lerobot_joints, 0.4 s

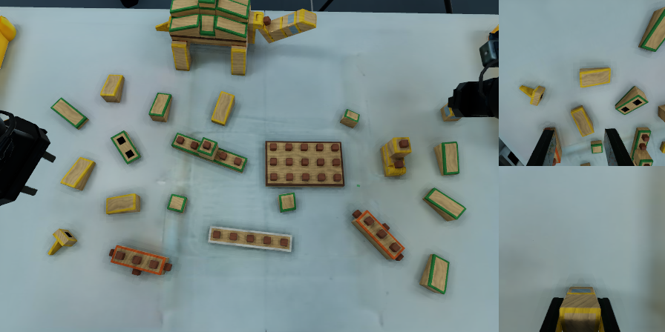R joints -65 -64 78 -50 -107 25 -98, 473 -442 53, 41 3 -91, 5 -100 -1, 31. L joints -23 71 -13 -118 64 88 -18, 279 333 152, 0 0 -100, 94 -34 0, 47. Camera 154 0 623, 29 0 -96, 2 -100 1
{"right_j1.pos": -64.8, "right_j2.pos": -64.4, "right_j3.pos": 78.4, "right_j4.pos": -50.2, "right_j5.pos": -107.5, "right_j6.pos": 25.0, "right_j7.pos": -98.4, "right_grip.pos": 65, "left_j1.pos": -23.1, "left_j2.pos": 71.0, "left_j3.pos": -12.5, "left_j4.pos": -118.0, "left_j5.pos": 64.0, "left_j6.pos": 87.8, "left_j7.pos": -18.2, "left_grip.pos": 98}

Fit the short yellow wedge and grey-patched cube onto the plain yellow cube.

{"right_j1.pos": -74.2, "right_j2.pos": -78.3, "right_j3.pos": 90.1, "right_j4.pos": -76.0, "right_j5.pos": -86.8, "right_j6.pos": 22.4, "right_j7.pos": -66.9, "right_grip.pos": 0, "left_j1.pos": -23.1, "left_j2.pos": 71.0, "left_j3.pos": -12.5, "left_j4.pos": -118.0, "left_j5.pos": 64.0, "left_j6.pos": 87.8, "left_j7.pos": -18.2, "left_grip.pos": 100}
